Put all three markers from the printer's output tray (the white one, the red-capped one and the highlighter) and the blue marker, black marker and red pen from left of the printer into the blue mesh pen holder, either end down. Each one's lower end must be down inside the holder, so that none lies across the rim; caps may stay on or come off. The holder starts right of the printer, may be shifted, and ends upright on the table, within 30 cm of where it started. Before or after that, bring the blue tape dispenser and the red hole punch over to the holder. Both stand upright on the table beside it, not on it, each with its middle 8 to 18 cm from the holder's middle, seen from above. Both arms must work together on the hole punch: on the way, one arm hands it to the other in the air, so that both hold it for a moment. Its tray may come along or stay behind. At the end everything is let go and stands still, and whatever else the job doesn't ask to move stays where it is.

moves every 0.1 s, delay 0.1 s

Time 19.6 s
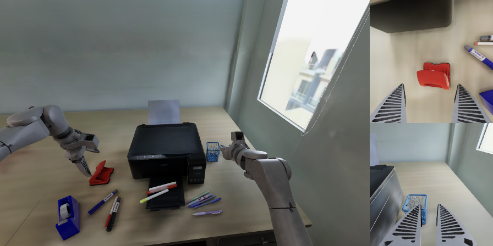C531 R555636410500551586600499501038e554611258 L388644384503596528511528404119e387552275 E500530

R493499506 L497493508
R495499503 L499493507
R498498502 L500498502
R499498501
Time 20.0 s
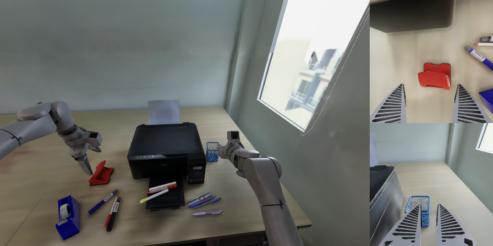C531 R553637412502550586600499498038e551610259 L389643386501597526511525404119e389549280 E500530

R499498501
R498499501
R498499501
hold
hold
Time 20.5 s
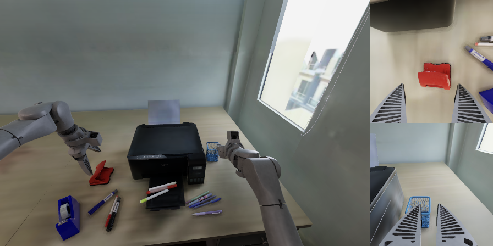C531 R553636412502550587600499498038e551610260 L388643386501597525511525404119e389549280 E500530

hold
R500504508498499500500
R500509516497498500500
R502515527496497500500
R505519533495497500500
R505515530497498500500
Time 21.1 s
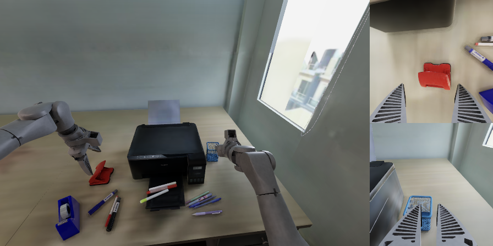C531 R552642419499554584600499502038e552608266 L389643386501597526511525404119e389549280 E500530

R504513523
R503513514
R502511509
R502508506
